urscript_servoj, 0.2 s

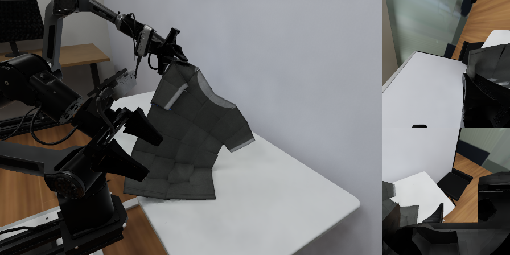R joints -42 5 -23 1 62 -8, 99 -397 351, 61 -54 -58, -62 -78 8, 100. L joints -31 111 -77 85 -49 9, 339 -89 397, 14 -97 -20, -33 15 -93, 12. Camera -19 -734 602, 45 74 -50, 85 -52 0
servoj([-0.7417, 0.0848, -0.4096, 0.0146, 1.0846, -0.1343]) # right
rq_move(0) # right
servoj([-0.5391, 1.9391, -1.3433, 1.4756, -0.8573, 0.1535]) # left
rq_move(226) # left

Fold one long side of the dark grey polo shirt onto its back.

servoj([-0.4696, 1.9428, -1.2561, 1.4822, -0.9307, 0.2652]) # left
rq_move(255) # left
